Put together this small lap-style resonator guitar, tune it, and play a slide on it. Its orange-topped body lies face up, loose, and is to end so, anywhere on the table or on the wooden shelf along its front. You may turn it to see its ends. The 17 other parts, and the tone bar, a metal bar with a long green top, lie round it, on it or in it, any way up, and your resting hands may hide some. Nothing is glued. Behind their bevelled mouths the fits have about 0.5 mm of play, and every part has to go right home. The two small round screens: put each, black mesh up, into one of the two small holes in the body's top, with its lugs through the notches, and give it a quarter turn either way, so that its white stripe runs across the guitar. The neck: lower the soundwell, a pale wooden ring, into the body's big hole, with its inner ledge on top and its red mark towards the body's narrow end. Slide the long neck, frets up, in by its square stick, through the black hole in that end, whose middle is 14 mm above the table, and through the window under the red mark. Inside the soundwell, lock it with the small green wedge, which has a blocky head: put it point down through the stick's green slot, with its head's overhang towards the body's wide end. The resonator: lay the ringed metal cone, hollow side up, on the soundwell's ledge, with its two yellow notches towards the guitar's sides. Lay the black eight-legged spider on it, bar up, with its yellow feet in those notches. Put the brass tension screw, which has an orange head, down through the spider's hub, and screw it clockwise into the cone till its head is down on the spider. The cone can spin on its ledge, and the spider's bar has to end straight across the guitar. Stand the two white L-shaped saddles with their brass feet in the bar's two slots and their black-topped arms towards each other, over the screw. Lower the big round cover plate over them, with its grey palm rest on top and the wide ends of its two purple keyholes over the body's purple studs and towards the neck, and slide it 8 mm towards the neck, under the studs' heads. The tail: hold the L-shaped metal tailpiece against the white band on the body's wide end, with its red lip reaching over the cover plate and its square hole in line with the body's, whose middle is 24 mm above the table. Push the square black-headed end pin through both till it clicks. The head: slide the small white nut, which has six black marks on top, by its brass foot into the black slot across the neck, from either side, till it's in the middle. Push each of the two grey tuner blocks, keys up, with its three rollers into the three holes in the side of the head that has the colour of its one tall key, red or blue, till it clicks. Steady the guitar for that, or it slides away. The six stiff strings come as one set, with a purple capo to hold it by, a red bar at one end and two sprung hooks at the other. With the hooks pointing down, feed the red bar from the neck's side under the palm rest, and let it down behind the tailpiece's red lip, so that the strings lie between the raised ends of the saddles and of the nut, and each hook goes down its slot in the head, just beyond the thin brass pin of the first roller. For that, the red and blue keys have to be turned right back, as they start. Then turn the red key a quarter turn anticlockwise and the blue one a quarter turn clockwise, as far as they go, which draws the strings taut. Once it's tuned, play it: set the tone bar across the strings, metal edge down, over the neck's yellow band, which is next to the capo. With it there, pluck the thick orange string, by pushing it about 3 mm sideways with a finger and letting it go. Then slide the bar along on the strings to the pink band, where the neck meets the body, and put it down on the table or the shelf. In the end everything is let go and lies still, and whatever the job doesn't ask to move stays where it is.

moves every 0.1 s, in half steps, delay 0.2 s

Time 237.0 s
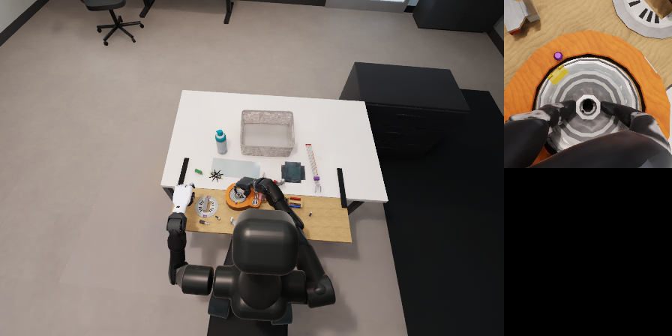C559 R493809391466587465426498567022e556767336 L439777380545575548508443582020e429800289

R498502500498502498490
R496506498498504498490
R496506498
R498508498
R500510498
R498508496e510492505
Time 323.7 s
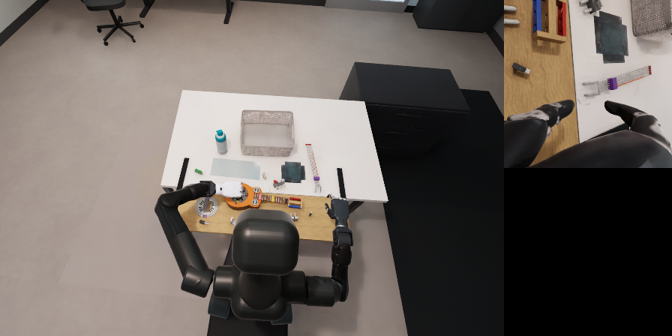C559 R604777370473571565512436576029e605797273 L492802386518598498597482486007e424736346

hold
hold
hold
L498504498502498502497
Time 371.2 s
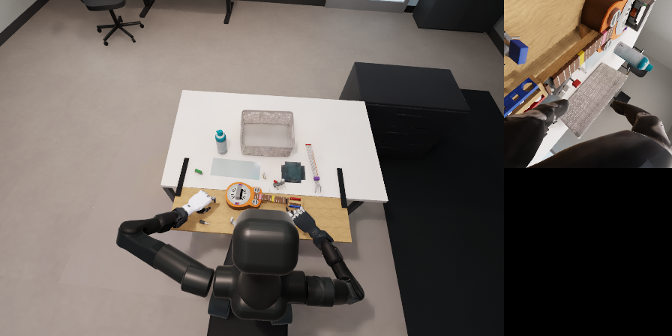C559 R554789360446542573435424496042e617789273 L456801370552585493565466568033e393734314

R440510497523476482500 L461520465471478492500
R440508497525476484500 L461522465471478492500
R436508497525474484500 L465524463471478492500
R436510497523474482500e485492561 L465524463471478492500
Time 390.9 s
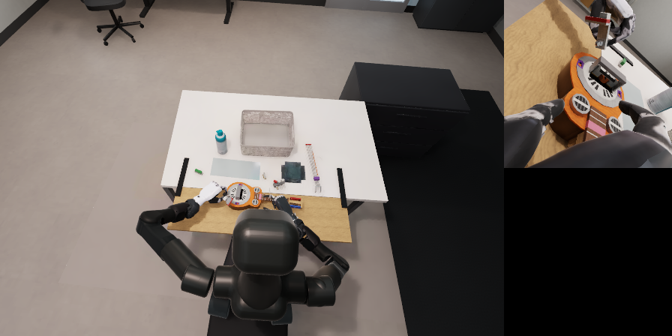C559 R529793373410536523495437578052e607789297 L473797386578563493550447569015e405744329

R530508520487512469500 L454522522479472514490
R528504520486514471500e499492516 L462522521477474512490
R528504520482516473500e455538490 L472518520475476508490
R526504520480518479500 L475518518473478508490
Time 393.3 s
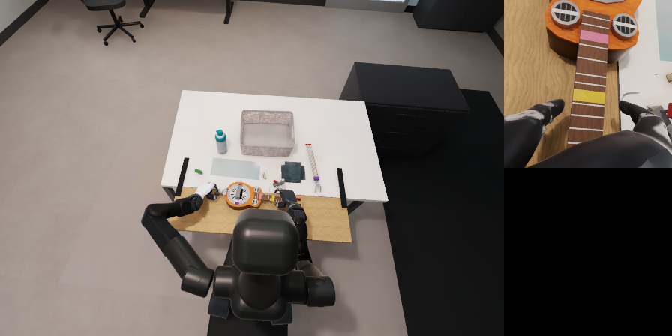C559 R543804384443580519506480598052e571801299 L463815396570571492514497599015e411741336

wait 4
R494506500
R490512501
R488512501
R490512501e463506491
R490512501e459506489
R488510501
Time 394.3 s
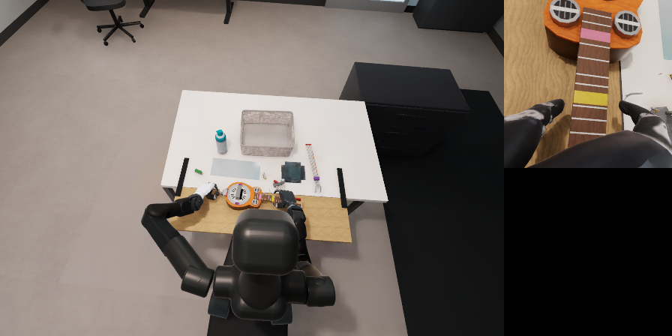C559 R542806385445581520505480598052e568801299 L463815396570571492514497599015e411741336

R492508501
R496506502
hold
hold
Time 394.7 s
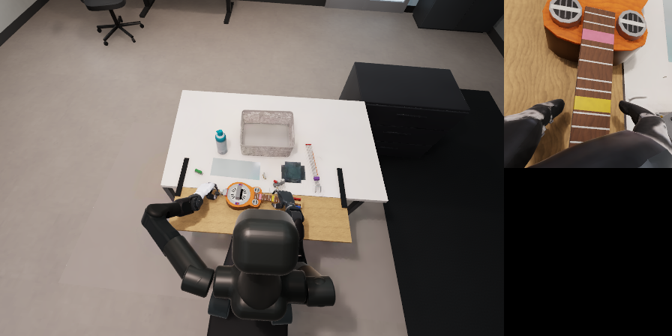C559 R540808385443580519506481598052e564802298 L463815396570571492514497599015e411741336

hold
hold
R500498500502500500464
R500498500502500500464
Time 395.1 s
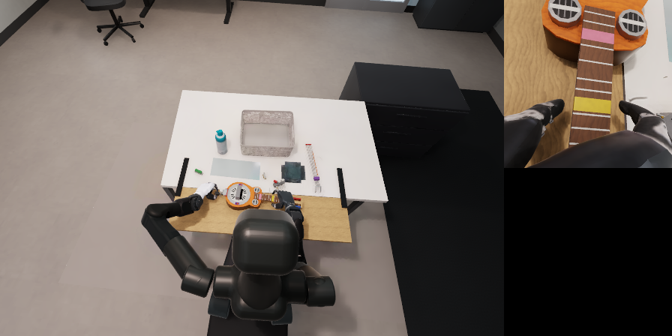C559 R540808385443580519506481598052e564802298 L463815396570571492514497599015e411741336

R500500500500500500488
R500502498500500500490
R500500500500500500490
R500500500500500500490
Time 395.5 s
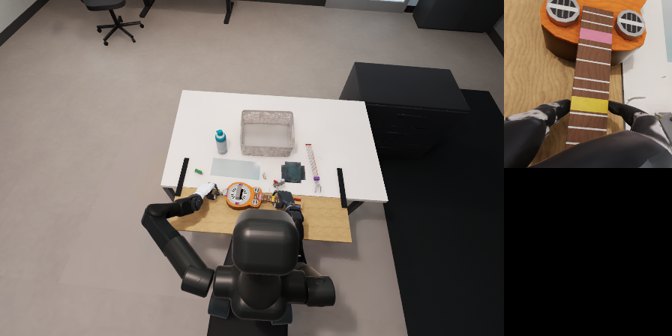C559 R540808385443580520506480598033e564802297 L463815396570571492514497599015e411741336

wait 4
L504498502498498500490
L510496503
L510496503498500500490
L508496501e509488511
L502498502e507490509
hold
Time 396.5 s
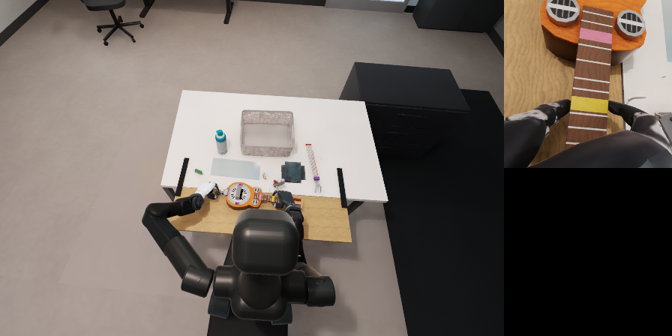C559 R540808385443580520506480598033e564802297 L464814396570571492513498599015e412740337

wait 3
L502502498
L504502498500500502490
L504502500
L506498502
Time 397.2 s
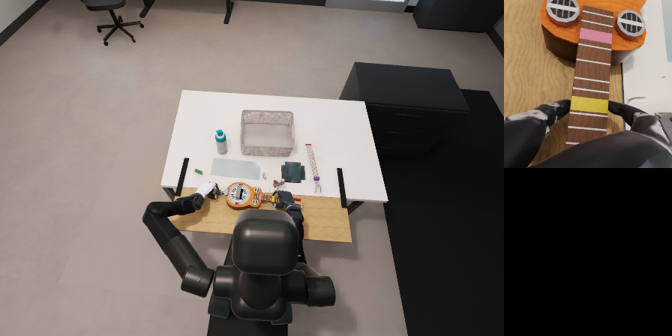C559 R540808385443580520506480598033e564802297 L464814396570571492513498599015e413739338

L506498500e511486513
L506500500e513484513
L510498499
Re488500499 L510498499
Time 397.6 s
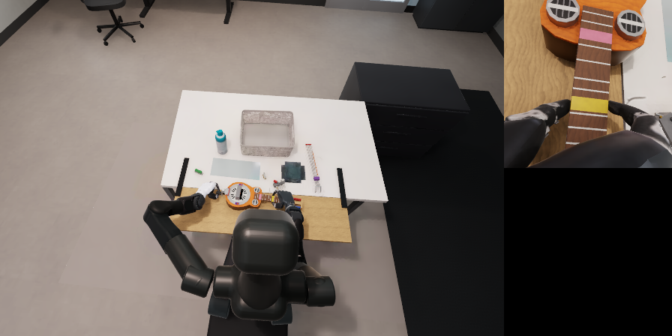C559 R540808385443580520506480598033e564802297 L465814396569572492513499599015e414738339

Re488500499 L510498499
L510500499
L514500499e515490513
L518500497e519488517
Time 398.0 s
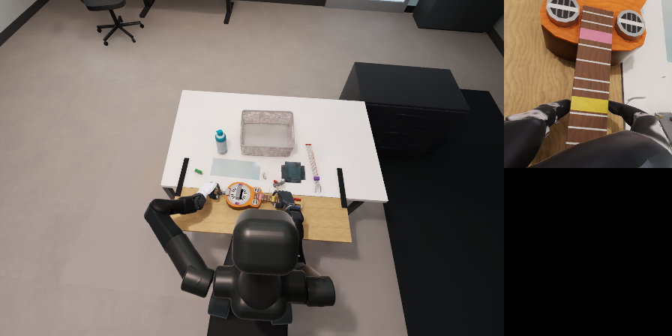C559 R540808385443580520506480598033e563802297 L466814396569572492513498599015e415737340

L500500500500500500490
L500500500
hold
hold
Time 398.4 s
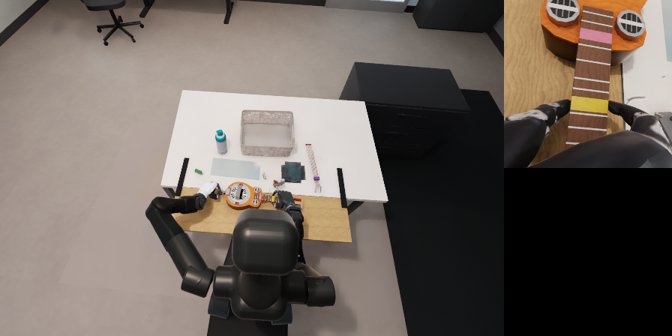C559 R540808385443580520506480598033e563802297 L466814396569572493512498599015e416736341

hold
L504502498
L508502497
L508502497
L510500497
L510502497e517492513
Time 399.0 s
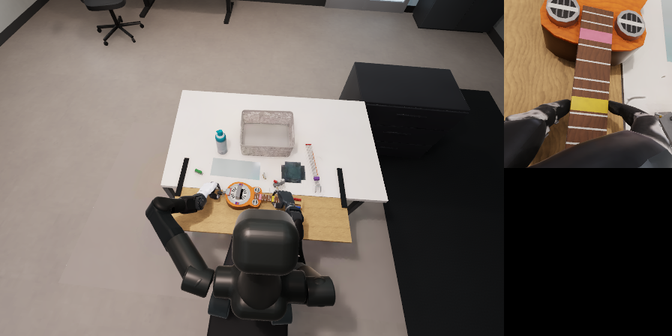C559 R540808385443580520506480598033e563802297 L466814396570571493511498599015e417736342

L510506497e519492515
L512504501
L512500503
L512498501
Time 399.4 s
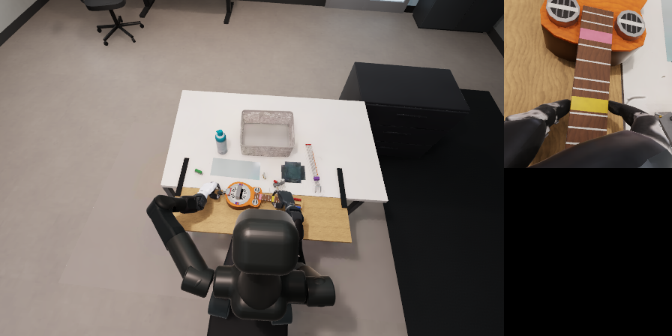C559 R541808385443580520506480598033e563802297 L467814396569572494511498599015e418734343

L510496499
L510498497
L510498495e513488509
L509502493e515490511
L507504493
L508502495
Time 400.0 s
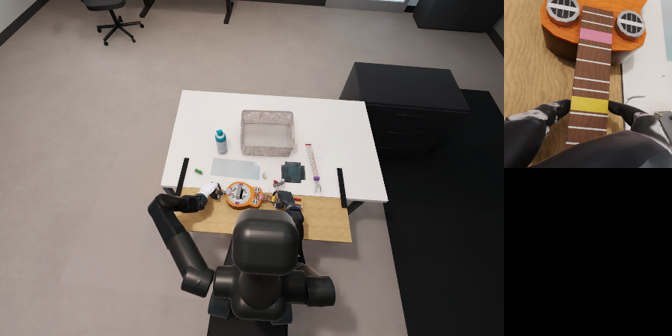C559 R541808385443580520506480598033e563802297 L468814396570571494511498599015e420733344

L508500499
L506500500
hold
hold
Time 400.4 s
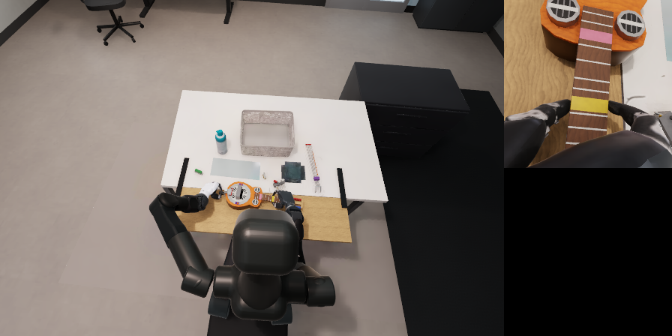C559 R541808385443580520506480598033e563802297 L469814396570571493512498599015e421733345

hold
L500502498
L500504498
L502504498
L502502498
R498500500 L508500497
R496498502 L514500497e515492511
R490498503 L518498495e519492513
R486498503 L522498494
R486500501 L520498494
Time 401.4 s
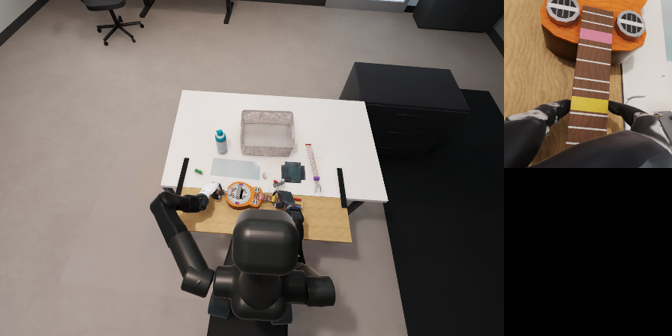C559 R541808385444580520506480598033e562802297 L469814396569572494510498599015e422732346

R480502502 L518498495
R476502502 L520498494
R476502500 L520498494
R470502500 L523498492
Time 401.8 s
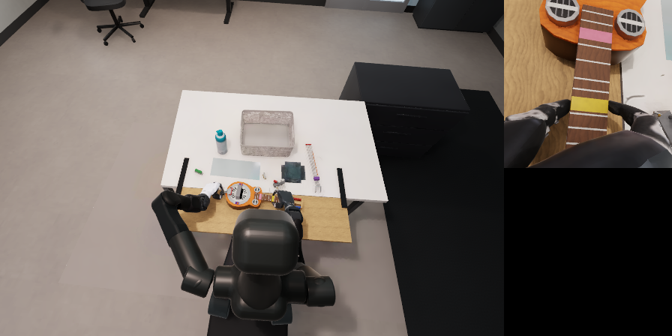C559 R540808385445581521507480598033e562802297 L470814396569573495509498600015e423732346

R466502501 L527496492
R466502501 L529496492e517496511
R462502501498496504490 L535498489500506496490e519496511
R500500500500500500490 L500500500500500500490
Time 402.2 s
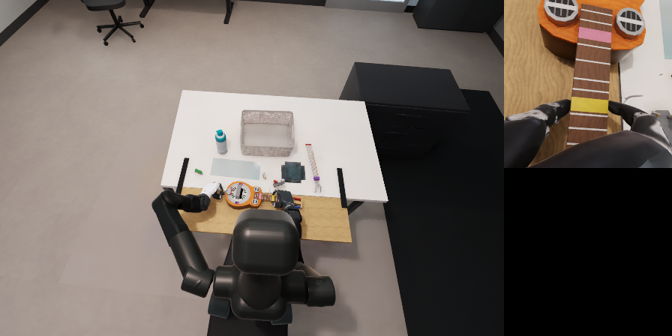C559 R540808386446581522508479597033e561801298 L470814396568573496508498600015e424731347

R500500500 L500500500500500500490
L504500498
L504500498
L504500498
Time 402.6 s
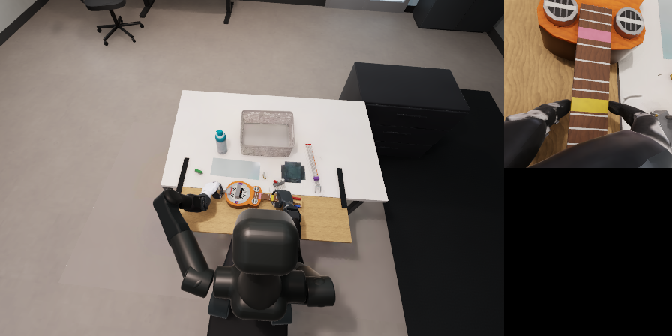C559 R540808386447582522508479597033e561801298 L469814396567574497508497600015e425731347

R496500500500500502529 L504500498500502500525
R496500500500500500529 L504500498500500500525
R498500500500500500516 L504500500500500500515
R506500502500502500505
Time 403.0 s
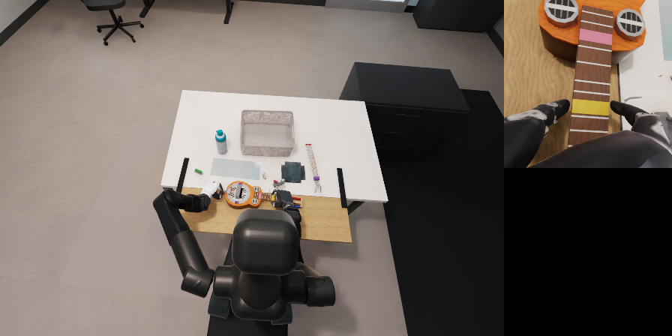C559 R539808386446581521507479598050e561801298 L471814396568573496509498600029e425731347

R506500502 L494500502
L494500500
L496500500
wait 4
R510474501500500500491 L488478501500504496500
R518448501500498500491 L476456502500508494500
